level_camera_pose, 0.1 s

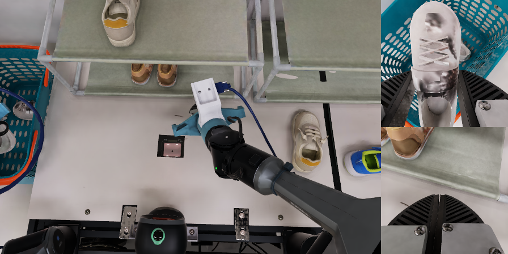R 33 627 241, -17 75 64, 96 -2 28, 0. L -447 551 166, -37 83 41, 77 3 64, 47. Camera 846, 0 96 29, 100 0 0
R508657310483575564596498528000 L388638291463583541577503564047

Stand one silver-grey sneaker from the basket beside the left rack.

R507657310481575563596499529000 L398636290466585541584508554003
